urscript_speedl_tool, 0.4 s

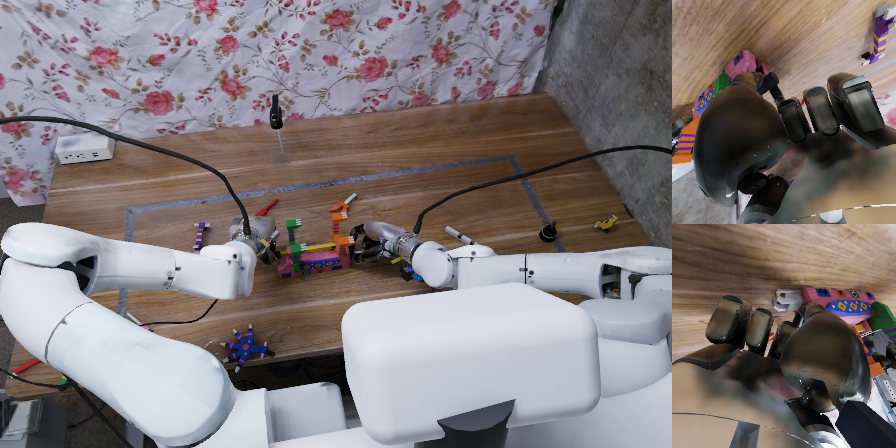R 31 1024 722, -71 70 -3, -4 -9 -100, 0, tips 7 -168 230, 6 -172 232, 9 -149 145, 31 -152 139, 49 -153 126. L -138 993 695, 18 98 8, -31 -2 95, 14, tips -29 160 222, -30 185 221, -17 158 128, 3 162 122, 21 171 111. Camera 1060, 0 78 62, 100 0 0

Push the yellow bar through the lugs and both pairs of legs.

speedl(in_tool([-0.001, -0.001, -0.001, 0.00, 0.00, 0.00]), a=5) # right
rq_move(255) # right
set_thumb([0.000, 0.000, 0.000]) # right
set_index([0.000, 0.000, 0.000]) # right
set_middle([0.000, 0.000, 0.000]) # right
set_ring([0.000, 0.000, 0.000]) # right
set_little([0.000, 0.000, 0.000]) # right
speedl(in_tool([-0.002, 0.007, -0.003, -0.02, 0.01, -0.02]), a=5) # left
rq_move(255) # left
set_thumb([0.000, 0.000, 0.000]) # left
set_index([0.000, 0.000, 0.000]) # left
set_middle([0.000, 0.000, 0.000]) # left
set_ring([0.000, 0.000, 0.000]) # left
set_little([0.000, 0.000, 0.000]) # left
